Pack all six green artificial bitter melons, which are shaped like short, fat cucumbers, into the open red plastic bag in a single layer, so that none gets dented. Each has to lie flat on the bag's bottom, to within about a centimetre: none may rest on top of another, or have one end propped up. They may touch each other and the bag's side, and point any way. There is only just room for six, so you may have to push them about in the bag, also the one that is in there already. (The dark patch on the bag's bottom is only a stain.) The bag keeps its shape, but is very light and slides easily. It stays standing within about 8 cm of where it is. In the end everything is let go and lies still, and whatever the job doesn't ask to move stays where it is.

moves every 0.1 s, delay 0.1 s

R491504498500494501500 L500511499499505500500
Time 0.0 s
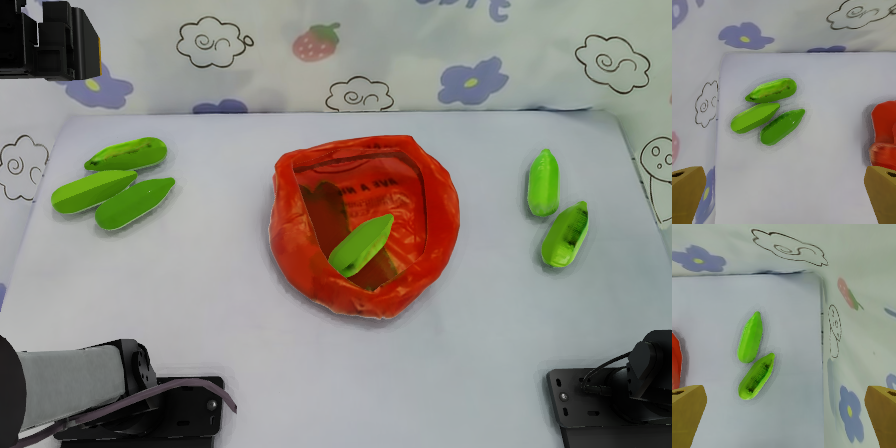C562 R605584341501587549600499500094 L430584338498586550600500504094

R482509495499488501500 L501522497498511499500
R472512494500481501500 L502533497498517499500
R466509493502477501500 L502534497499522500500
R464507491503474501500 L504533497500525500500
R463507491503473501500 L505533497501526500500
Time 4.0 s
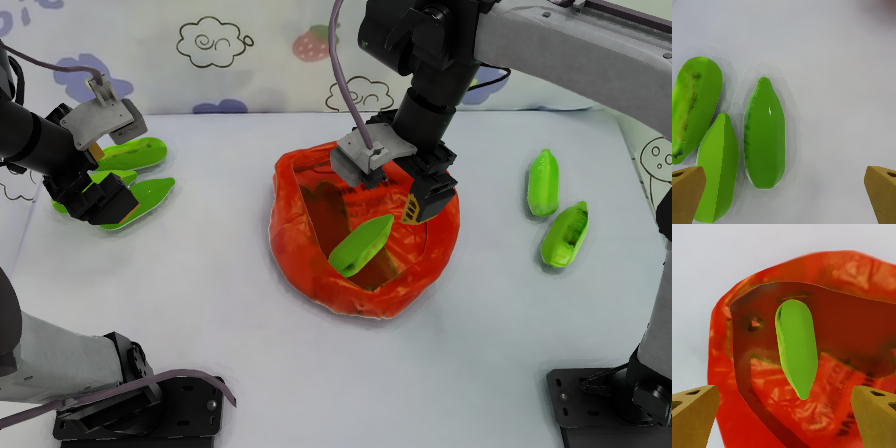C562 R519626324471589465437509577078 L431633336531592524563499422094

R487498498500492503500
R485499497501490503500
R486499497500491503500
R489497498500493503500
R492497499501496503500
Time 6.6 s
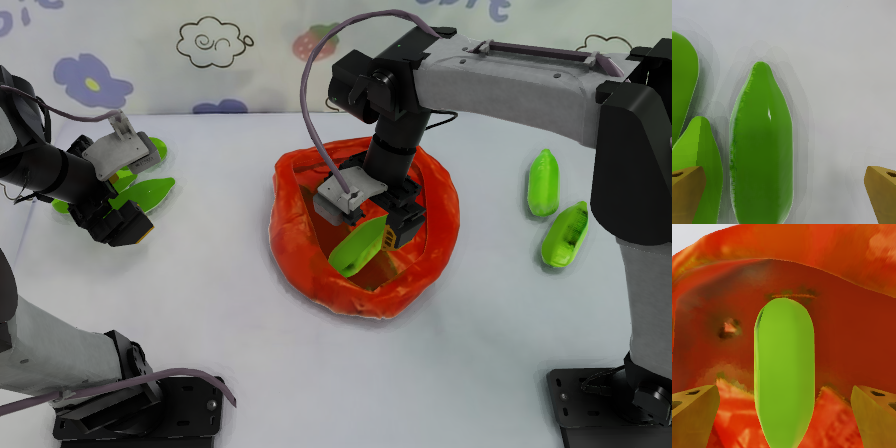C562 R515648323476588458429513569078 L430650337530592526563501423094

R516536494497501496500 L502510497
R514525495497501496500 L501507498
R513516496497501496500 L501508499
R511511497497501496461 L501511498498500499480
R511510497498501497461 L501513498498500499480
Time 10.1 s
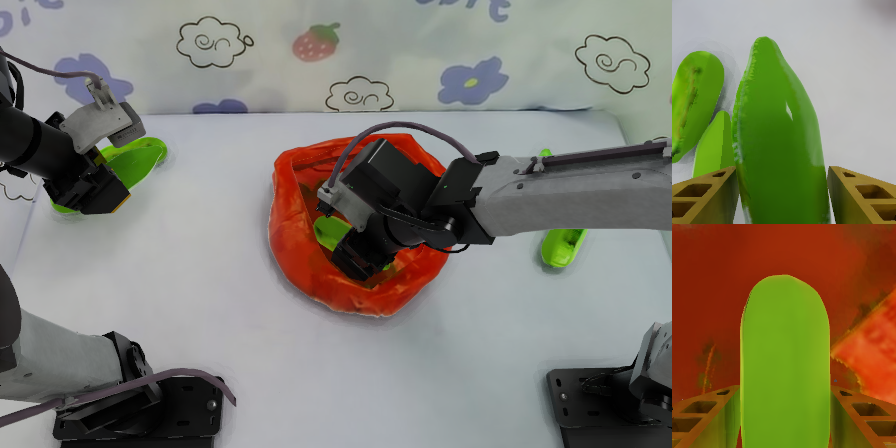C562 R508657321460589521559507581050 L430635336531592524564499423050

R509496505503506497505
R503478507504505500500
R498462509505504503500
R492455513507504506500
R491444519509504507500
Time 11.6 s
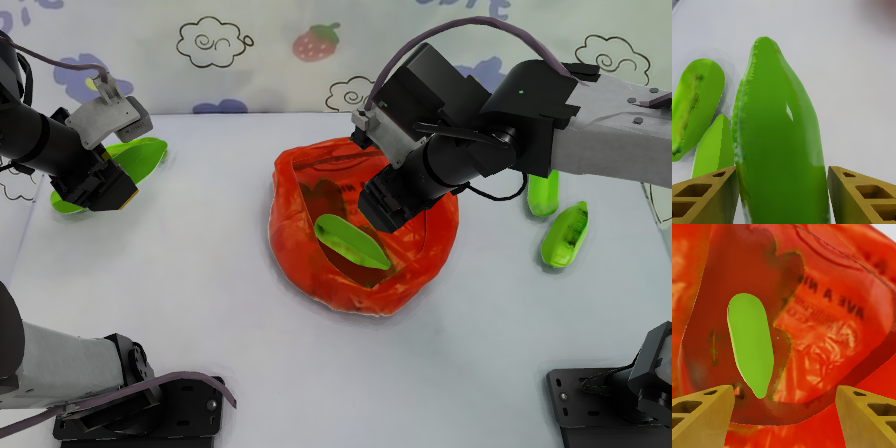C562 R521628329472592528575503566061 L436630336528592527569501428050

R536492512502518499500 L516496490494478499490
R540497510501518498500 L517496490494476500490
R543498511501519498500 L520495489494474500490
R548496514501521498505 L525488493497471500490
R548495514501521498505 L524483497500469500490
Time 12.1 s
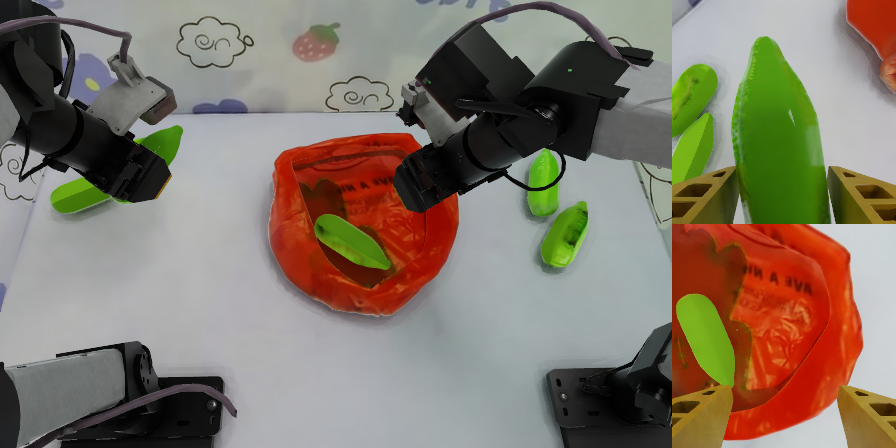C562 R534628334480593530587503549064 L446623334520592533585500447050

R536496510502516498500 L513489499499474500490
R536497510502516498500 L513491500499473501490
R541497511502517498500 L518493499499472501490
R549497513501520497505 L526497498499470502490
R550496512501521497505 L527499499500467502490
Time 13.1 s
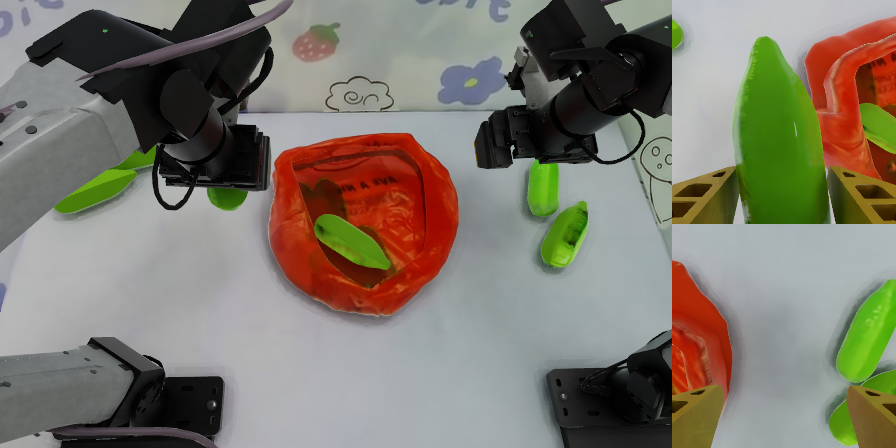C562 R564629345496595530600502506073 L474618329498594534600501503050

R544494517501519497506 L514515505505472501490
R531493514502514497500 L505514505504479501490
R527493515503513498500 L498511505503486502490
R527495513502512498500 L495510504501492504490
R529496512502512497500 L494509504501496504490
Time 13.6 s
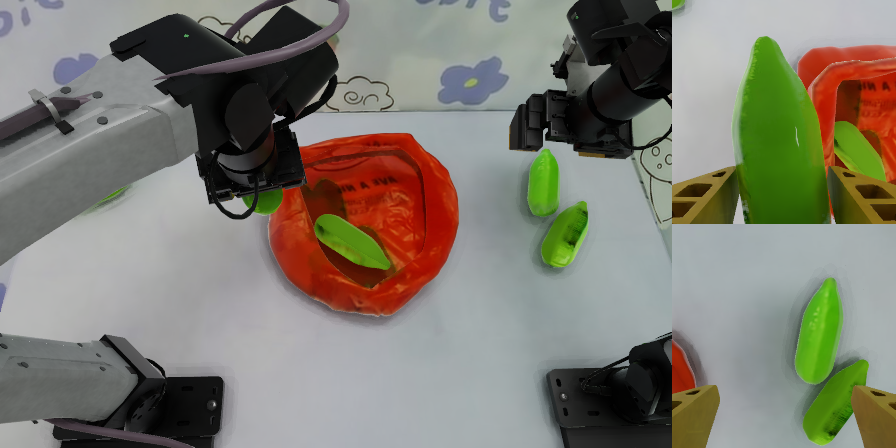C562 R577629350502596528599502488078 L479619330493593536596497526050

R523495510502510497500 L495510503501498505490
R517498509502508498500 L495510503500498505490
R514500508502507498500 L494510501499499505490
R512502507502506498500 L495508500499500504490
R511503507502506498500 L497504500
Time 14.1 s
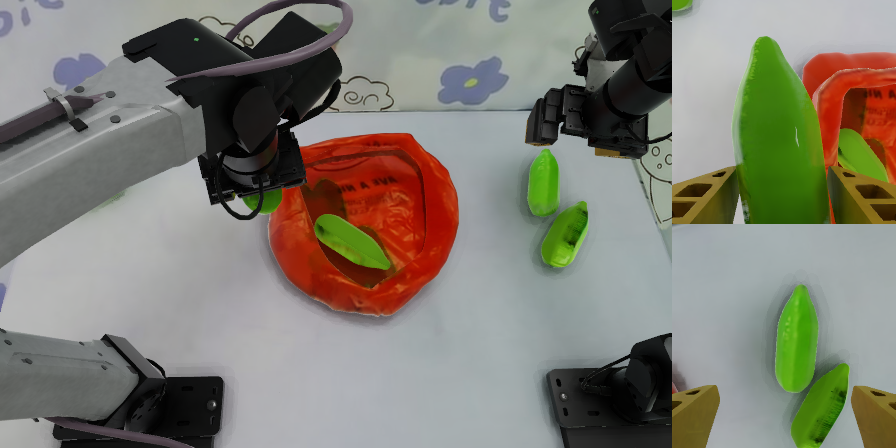C562 R582631352504596527598502481078 L478621330489593536596500528050

R511505505502505497500
R511507503501505497500
R511508501500505497500
R511509498499505497500
R510507497499505497500
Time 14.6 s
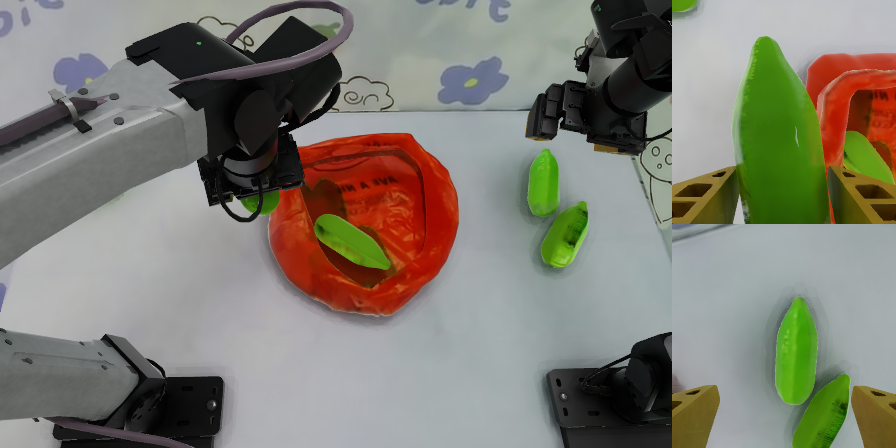C562 R583632354504596529598502480078 L478622330488592537596501529050

R510505497500504497500
R509504498500504497500
R509504497500504497500
R509504497500504497500
R508503498500503497500
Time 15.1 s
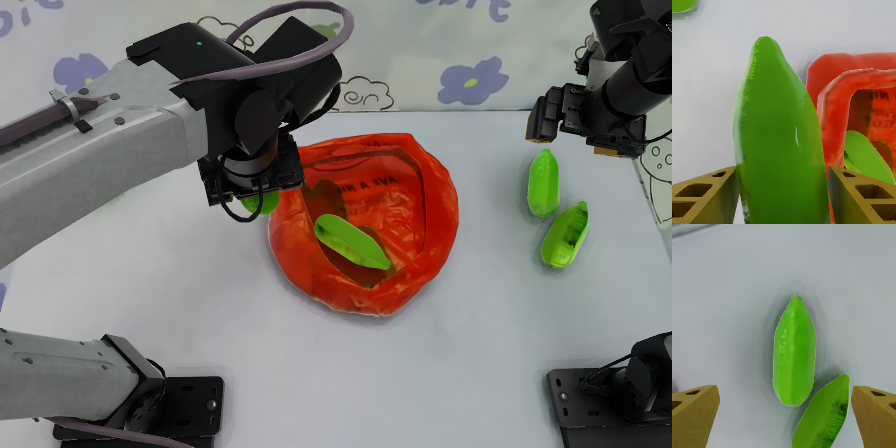C562 R583633353505596528598502478078 L478622330488592537596501528050

R506500500501502498500
R504498500
R502499500
hold
R500498500
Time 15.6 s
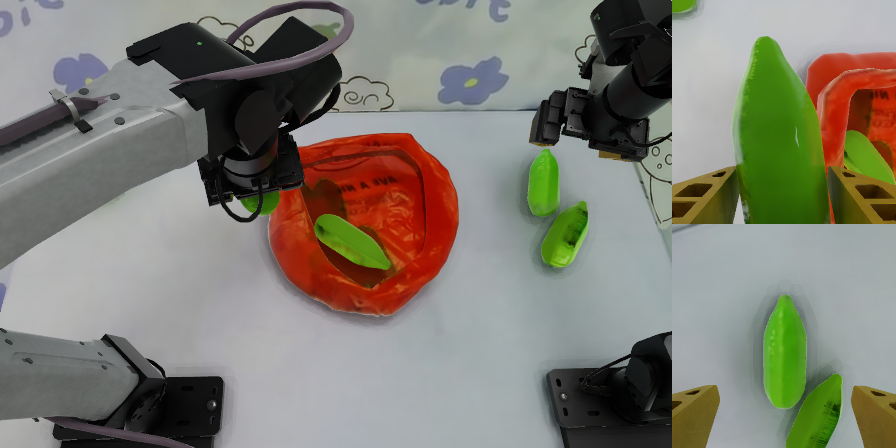C562 R585634353507596528597500476078 L478622330488592537596501528050

R500498500
R499498500
R499497500
R499497500
R499498500
R499498500
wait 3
R499511500500501500500 L514495505502495496490
R498522499 L527491510504490493490
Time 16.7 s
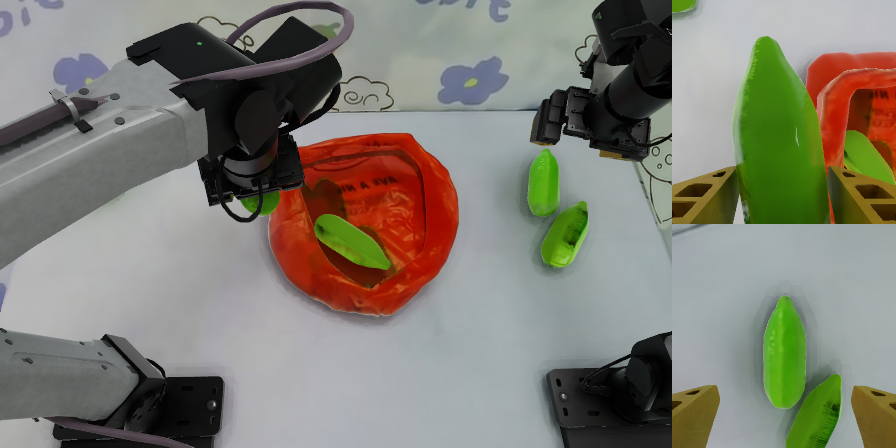C562 R585633354507596529597500476078 L478622330488592536596501528050

R499522497 L528489511505489493490
R500514496497502499500 L531487513506485491490
R500507499 L534489513506481491490
R500506500 L539491513506478491490
R499506500 L539493513506477491490
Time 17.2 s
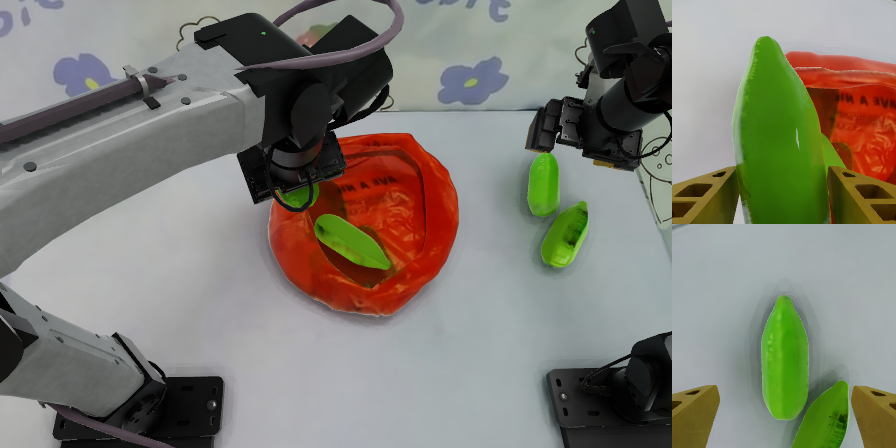C562 R585638353507595529597501474078 L493622333490593536591494541050

R499506500 L537492513507475491490
R499506500 L537491514508475492490
R499505500 L538492514509475492490
R499503500 L538493514509475492490
R499515500 L537497514509475492490
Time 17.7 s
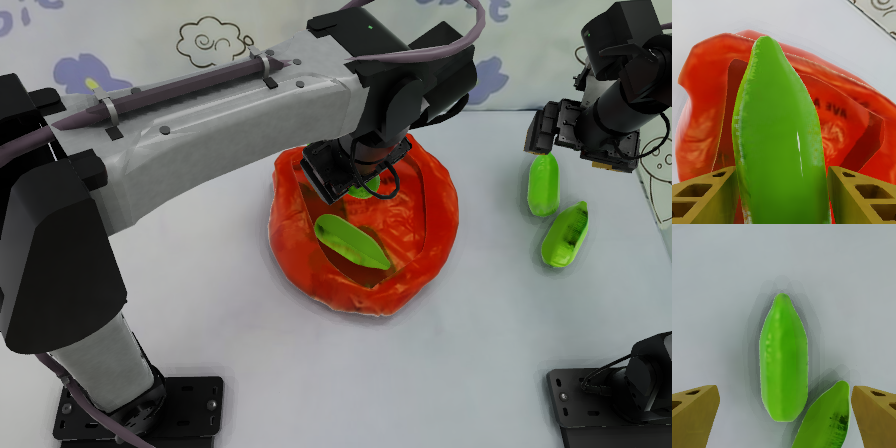C562 R585639353508596528596500474078 L509623337488592538577484562050

R499528500 L536499514509475492490
R501539496 L526512510508479495490
R502542493496500500500 L516524507506482498490
R501529494 L507520505505487499490
R501524495 L502524505504491499490
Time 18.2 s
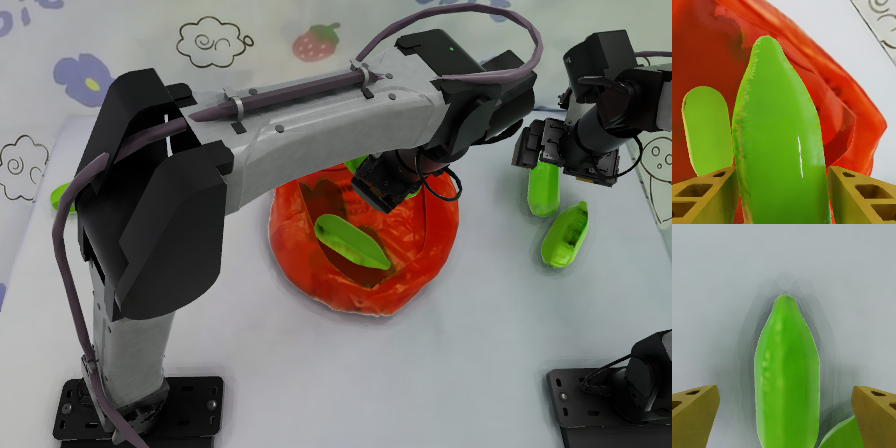C562 R585652354508596528596500474078 L520631339483590540561478576050

R501523497 L498528504503495500490
R501519496 L495536502502497502490
R502513494 L494539502501497503490
R501505496499499500461 L492540505501497503490
R501503498500499500461 L491539508501497503490
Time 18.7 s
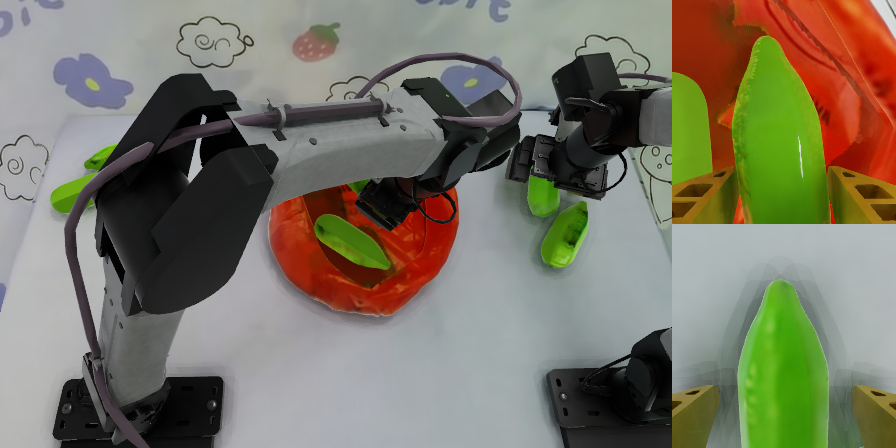C562 R585657353508596528596500474068 L521643340484590541558475577050

R501503497499500500481 L492532506501498503490
R501503497499500500492 L492528506500498504490
R500488501501499500492 L493516506501498503490
R499474505503499501492 L493508506501498502490
R498459511506500502490 L493503506
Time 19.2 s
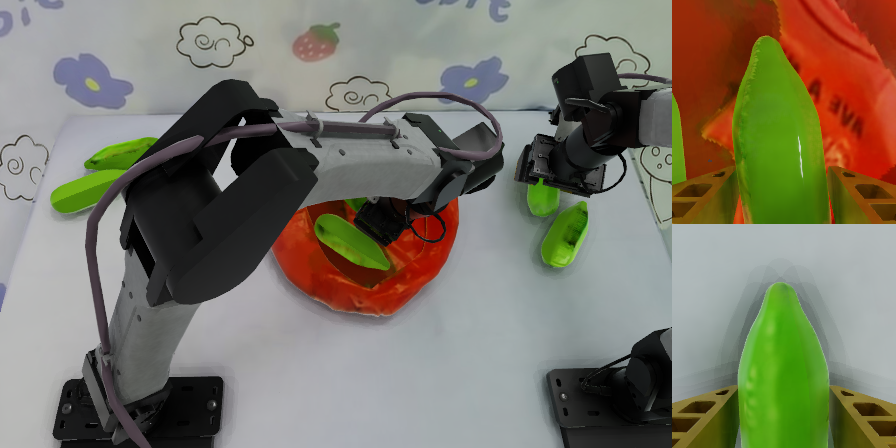C562 R585657352508596526596499474048 L520655340483590541558476578050

R497459517509500502490 L494501506
R496449520510500502490 L494501505501499502514
R497445512506500502490 L494502505501499502506
R498451511506500502490 L495502504
R497457512507500502490 L498488501502499500500
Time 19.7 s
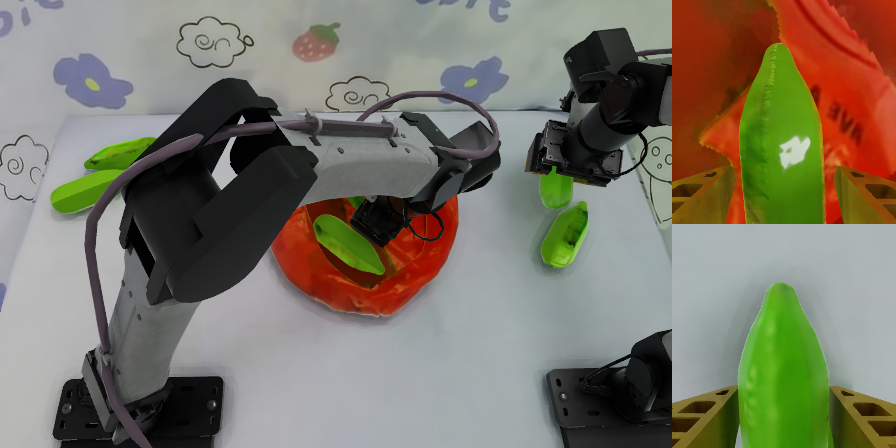C562 R585645352509596526596498474048 L519655341482589541557475578055

R499465507505500501490 L502473498503500498500
R499468503503500501490 L506458497504500495500
R499469505504500501490 L511454499505500492500
R498472508506500502490 L510448498503500493500
R498476510507500502490 L505448493499499496500
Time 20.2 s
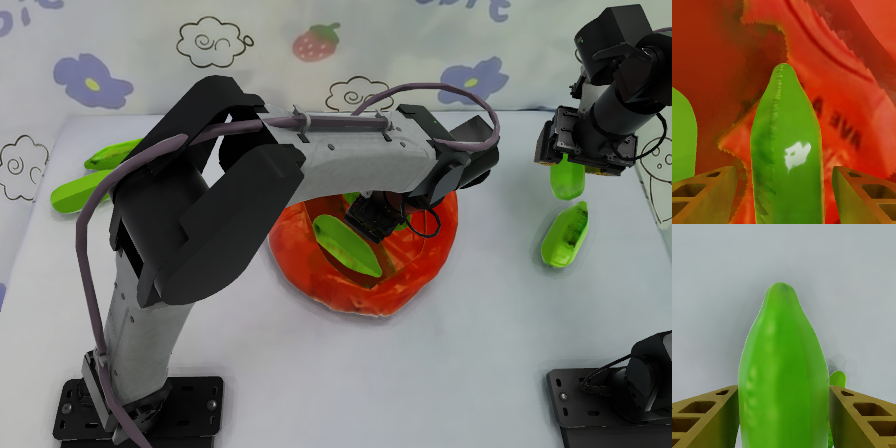C562 R586640351509597522596497474048 L517649340479589540558478578055

R498479509507500502490 L497467492494498502460
R498479509507500502490 L493485495491497505460
R498480509506500502490 L495497495491497505473
R498480509506500502490 L495507496492497505491
R498483508505500501490 L496519495494498503500
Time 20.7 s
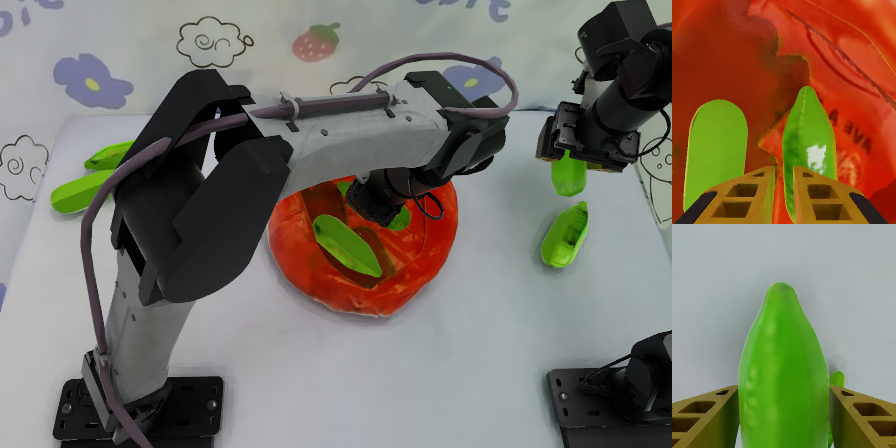C562 R585637352509596525596498474048 L511645337466589530558495581004

R499490504503500501490 L498527494496499501500
R500497501 L498523494497499500500
L497522493496499501500
L500518495
L502514497498499499516
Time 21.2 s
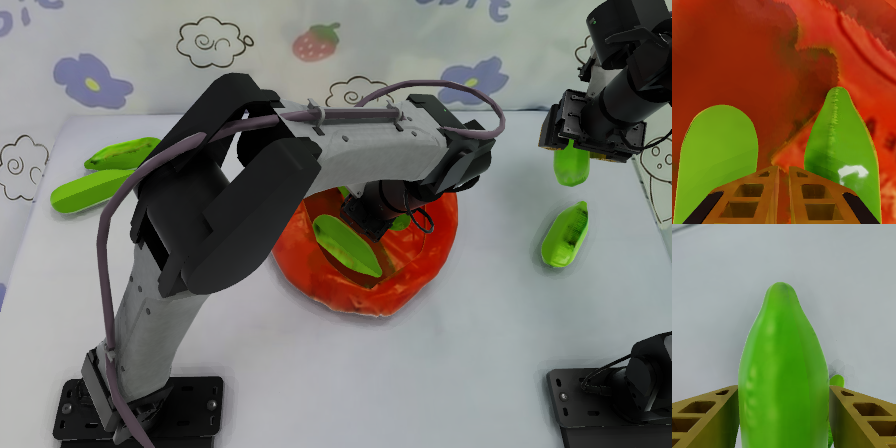C562 R585635353508596528596499474048 L509653336464589528558499581004

L501513497498499499516
L501514496497499499529
L501515495496500500522
L501515494495500500532
L500510495496500500522
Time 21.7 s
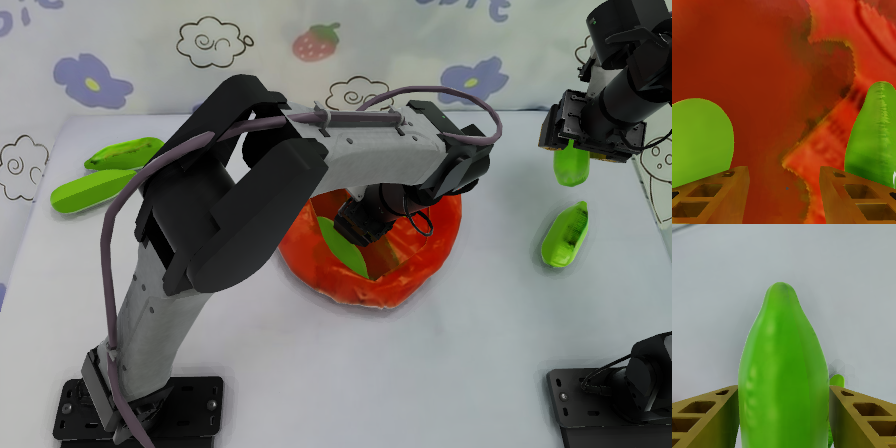C562 R585635353508596528597500474048 L509656336463589527558499581052

L502504497498500499531
L502504498498500499522
L502504498498499499519
L502504498498499499509
L505489499499499497505
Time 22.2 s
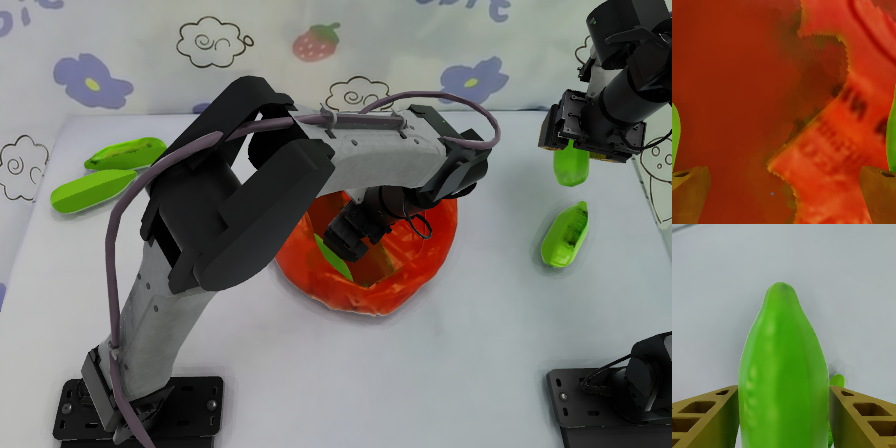C562 R585635353508596528597500474048 L509657336463589527558499581092

L507474501501500495500
L512459504503500492500
L514457506504500490500
L517447504504500490500
L515442499503500491500
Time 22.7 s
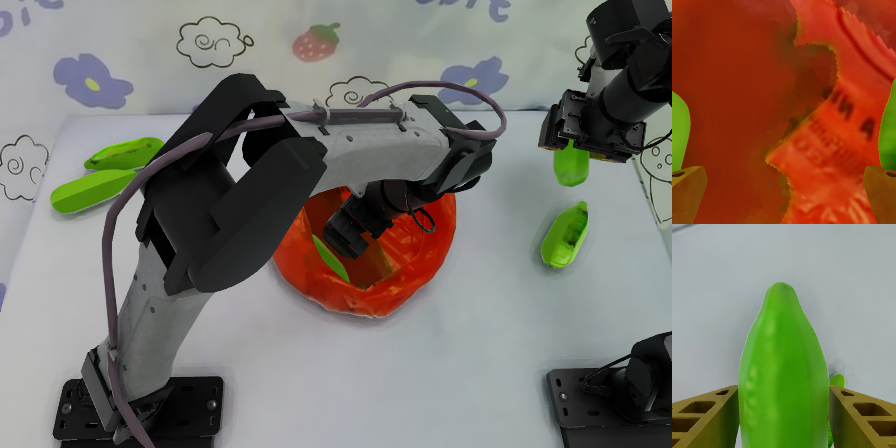C562 R585635353508596528597500474048 L510652336463589527558499581093

L516439496503500492500
L516450495503500491500
L504454499503505493500
L491456500501511496500
L484454501500515498500
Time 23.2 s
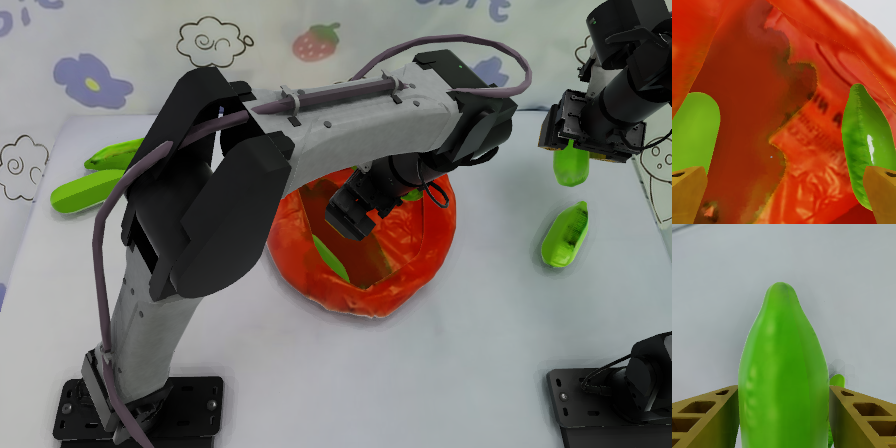C562 R585635353508596528597500474048 L511637336465589528560498580093

L475457504501520498500
L469463508501524499500
L465472509500527499500
L464478509499530499500
L462485508498531500500
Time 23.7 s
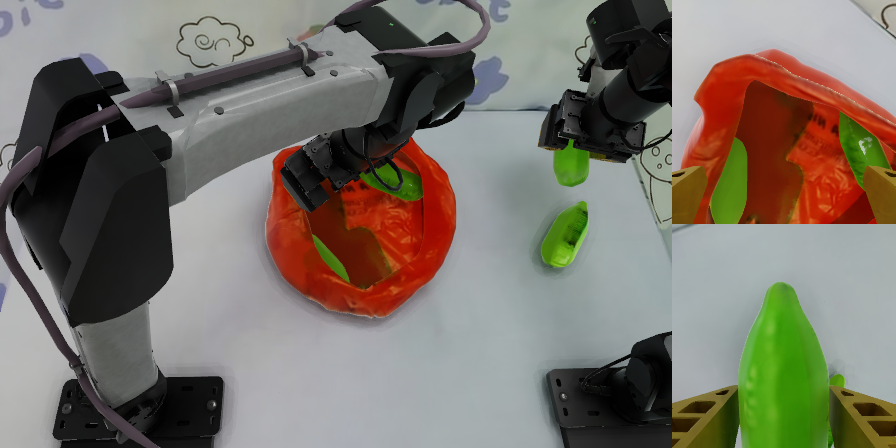C562 R585635353508596528597500474048 L498626341476590537579496561093

L462489507498532501500
L476491502498525501500
R499500500 L477492502498526501496
R499499499 L475494506499527499500
L479492503499522499500
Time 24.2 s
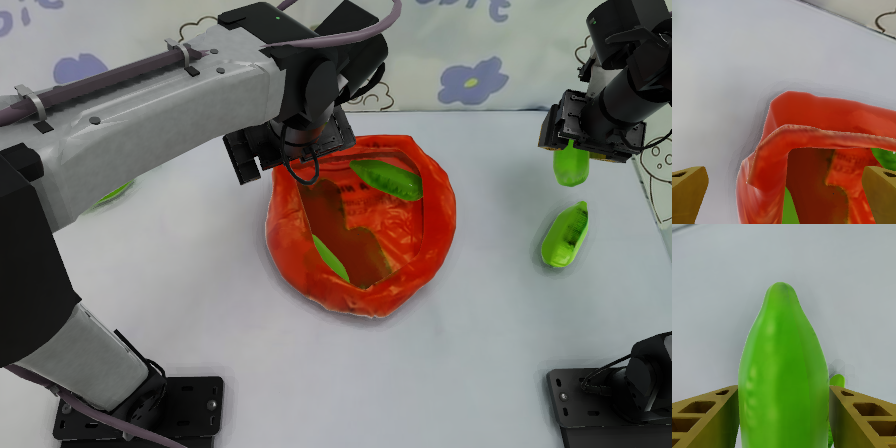C562 R585635353508596527597500474048 L484626346485590541593499536089

R490489495 L479490503499523499500
R480479490 L479492505500526498500
R479478493 L480493504500522498500
R477474494505501500490 L481491503500524498500
R476474490503503500490 L481491505501526497500
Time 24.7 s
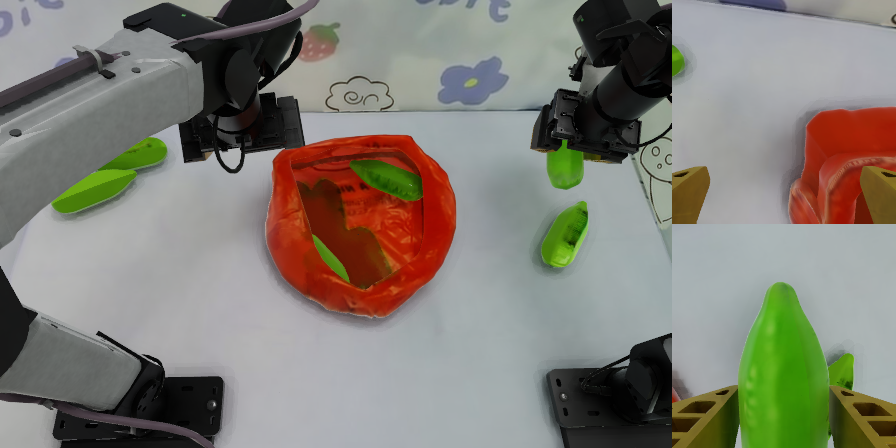C562 R579630349507596525597499476048 L472627349493591541599501515089

R479478491503503499490 L483491504501523497500
R476480492504504500490 L482490505502526498500
R474481488504504499490 L480490507502529497500
R479486491503503499490 L485490505503524497500
R478491491503504499490 L486488509503525497500
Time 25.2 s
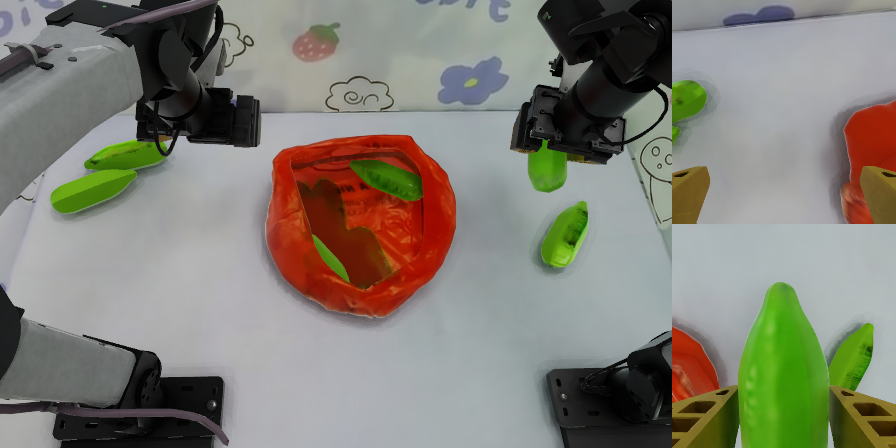C562 R568623343507597525597499477048 L460627353501592540600501494089

R475496489501504498490 L485486514504527497500
R477498490501503498490 L486485515504523497500
R474499490501504498490 L485486517504526497495
R472501487501504497490 L482487517504529497495
R477503490501504497490 L486486515505524497500
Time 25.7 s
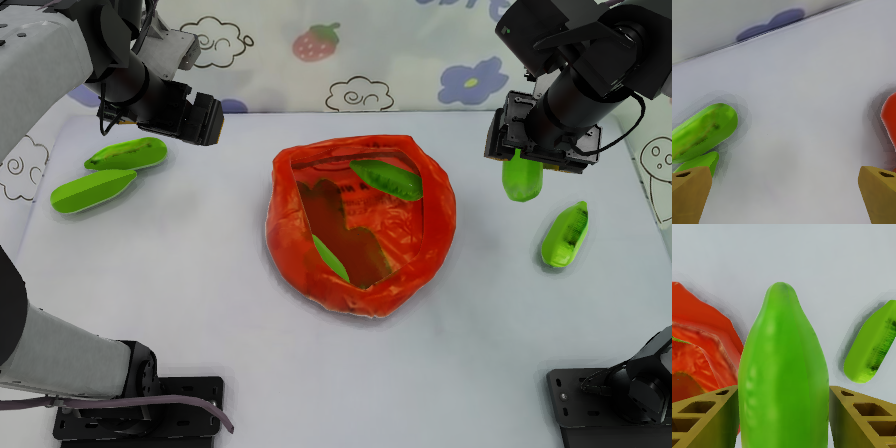C562 R556620336506596526598499478048 L447628357511593536595501469085

R477503491502505498490 L485486515505526497500
R476503489502505498490 L482485516505528497500
R479504492502504498490 L485486517506523497500
R486510495502504498490 L484488517507524497500
R492514499502504498490 L484487516507524497500
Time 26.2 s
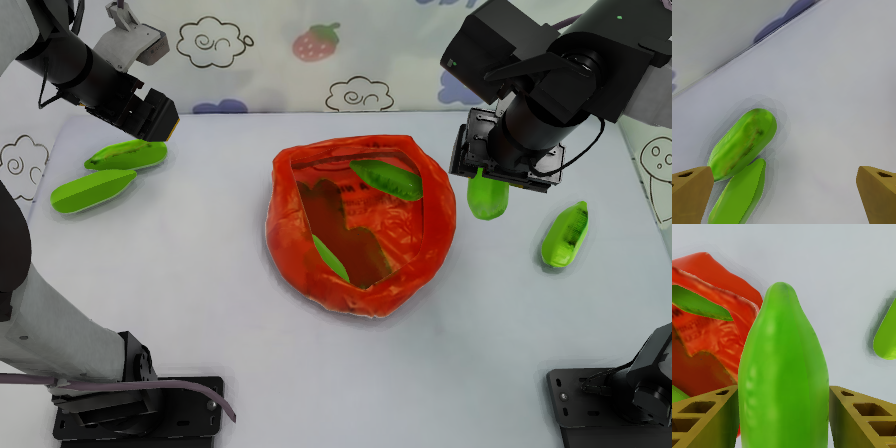C562 R546620331506596527597501476048 L436628360520593530585499447085

R494516499501503497490 L483487517507522497500
R499516499500502496490 L489493514506520498500
R502516499499501495490 L496497512506518497500
R504515499499501494490 L499500509505515497500
R504515499499501494490 L500499508504512497500
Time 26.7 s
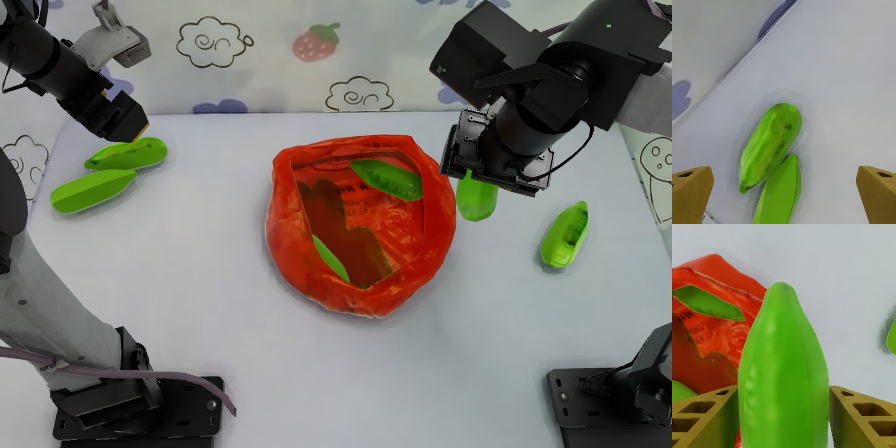C562 R544620331504596529597504474048 L428631362525593525573499432085

R504515499499501494490 L501496508504509497500
R504515499499500494490 L501494509505508496500
R503512499499500496490 L501493509505507496500
R502507500 L501494509504506496500
R501502500 L501494509504506496500
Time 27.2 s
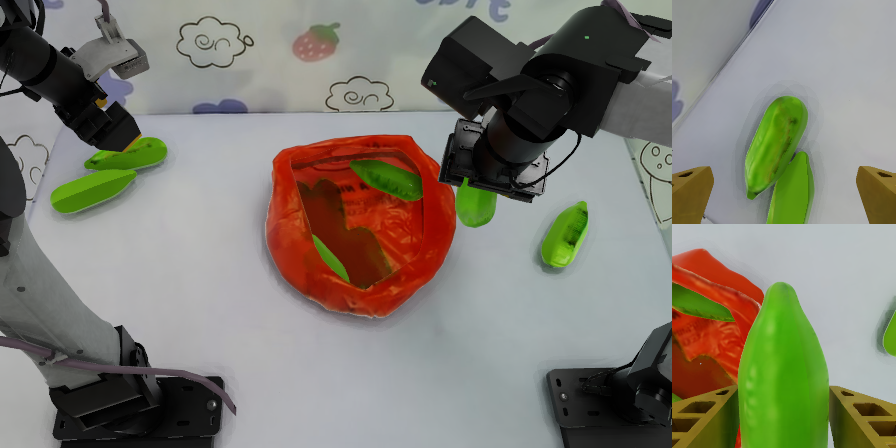C562 R545623331508596528597499474048 L426635362527594522566498425085

L502493509504505496500
L503490509505503496500
L505488509505502496500
L506487509505502496500
L506487509505501496500
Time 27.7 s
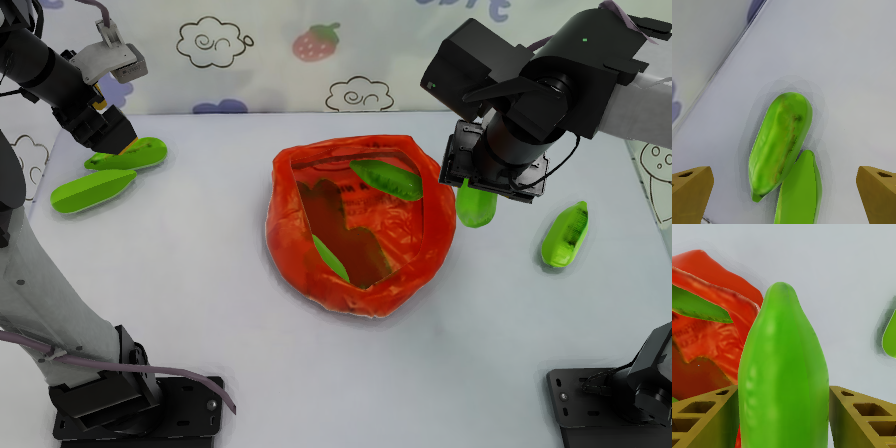C562 R545623331509596528597499474048 L425636362528594520563498423085

L506487509505501496500
L505490506504501497500
L504493504503501498500
L503496502
L501497501
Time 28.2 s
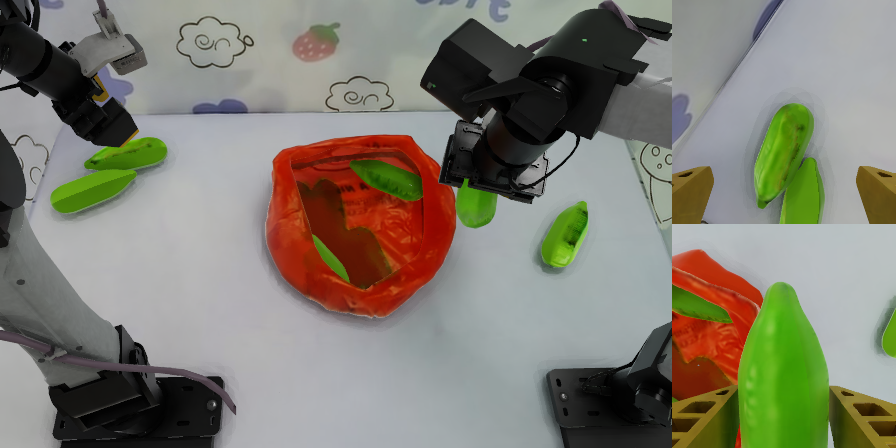C562 R545623331509596528597499474048 L426634364531592523563499422085

L500497500
L500498500
L500498500
L500498500
L500498500
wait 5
R485496504501506502490 L500498500501507499500
R471492508502512504490 L501498499502513498500
R471491510503512504490 L500500501503513498500
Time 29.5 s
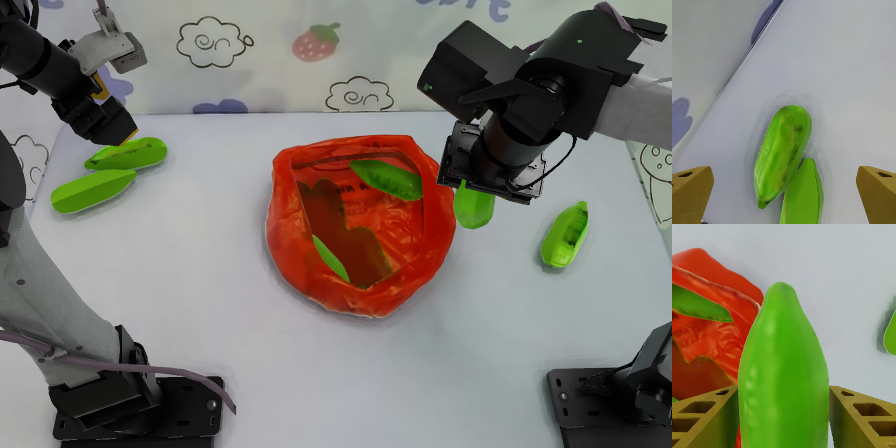C562 R542624331509596527596499471048 L427632364532592523559500419085

R469490511504516505490 L500505501502516496500
R467491512504520505490 L500509499501519495500
R460493513504523505490 L500511501501523494500
R460496512504525505490 L501513500501525493500
R460496512505526505490 L500524502501518494500
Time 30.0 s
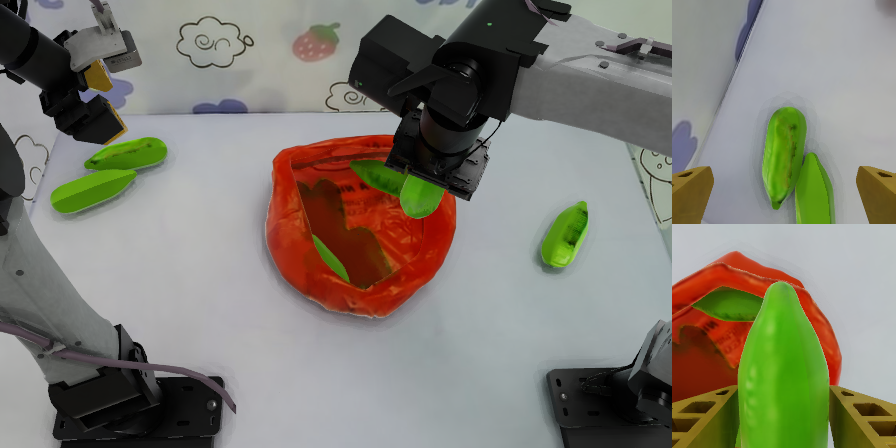C562 R527624335511596526588502452048 L427630363541590516538499407085

R460495513505527505490 L500536502502511496500
R460497513506527505490 L501532500499505497500
R460501513506526506490 L503527494496502496500
R465510511506524505490 L502521494495501496500
R470517511505521504490 L502520494495500496500
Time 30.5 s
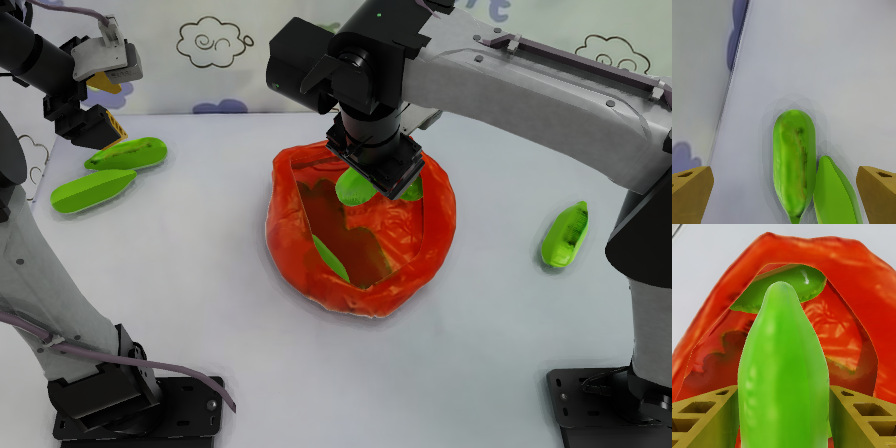C562 R511626339515596525570508429048 L426634365543589516528504404085

R485521507504515503490 L502519494495500496500
R496522504504509503490 L502519494495500496500
R502526502503505501490 L501516495496499497500
R504527500502503499490 L500510497498499498500
R502525501502502499490 L500513499
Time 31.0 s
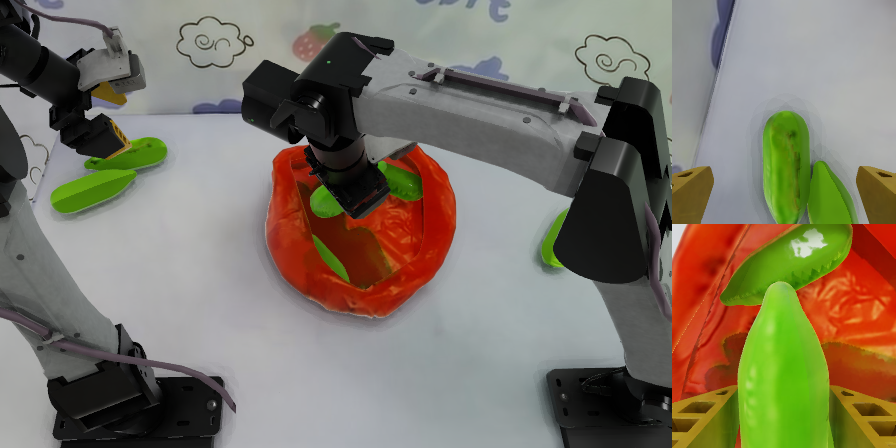C562 R507641340517596524560509421048 L427639363545588513528499404085

R503529500501501498490 L500520500
R504534500500501496490 L501525498
R504533500500500496490 L501532497
R504532501500500496490 L501537498
R504522500500500496490 L501535497
